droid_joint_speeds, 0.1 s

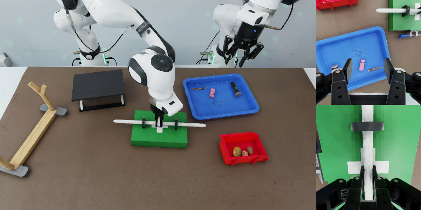R joints 26 30 10 -92 -8 123 -44, 555 -6 71, 0 -1 -100, 100 -8 0, 14. L joints -28 -32 7 -135 -4 117 -10, 424 280 298, 18 -18 -97, -11 -98 17, 55. Camera 1034 -25 847, -60 1 -80, 1 100 1

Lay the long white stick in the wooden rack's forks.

[0.00, -0.04, 0.03, 0.07, 0.00, -0.11, -0.08, 1.00, 0.00, 0.03, -0.01, 0.01, 0.02, 0.02, -0.01, 0.37]
